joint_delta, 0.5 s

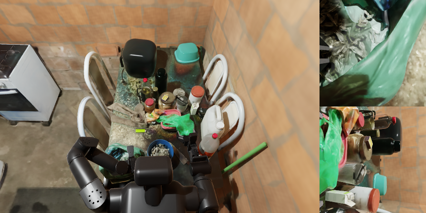R joints 19 -9 -3 -135 -10 38 3, 468 -227 227, 96 13 -24, 14 -99 0, 107. L joints -85 38 -142 -133 136 -34 64, 270 153 45, 23 10 -97, 18 -98 -6, 14. Camera -83 -6 1379, 54 -3 -84, -3 -100 2

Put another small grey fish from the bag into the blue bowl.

L508509489518489514466501
